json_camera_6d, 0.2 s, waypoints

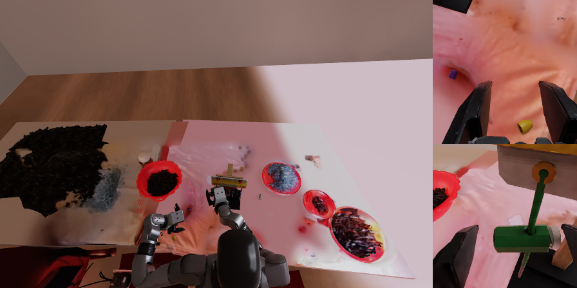R -6 223 1002, -28 -50 82, 96 -22 19, 75. L -157 374 936, 60 38 70, 21 78 -59, 41. Camera 1077, 1 -65 -76
{"right": {"position": [-0.006, 0.223, 1.002], "rotation": [-0.086, -0.840, -0.535, 0.957, -0.218, 0.189], "gripper": 0.075}, "left": {"position": [-0.157, 0.374, 0.936], "rotation": [0.773, -0.501, -0.389, 0.206, 0.778, -0.593], "gripper": 0.041}}

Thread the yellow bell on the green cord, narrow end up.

{"right": {"position": [0.000, 0.233, 0.988], "rotation": [-0.097, -0.845, -0.527, 0.956, -0.226, 0.187], "gripper": 0.076}, "left": {"position": [-0.187, 0.388, 0.939], "rotation": [0.861, -0.185, -0.473, -0.067, 0.882, -0.467], "gripper": 0.042}}
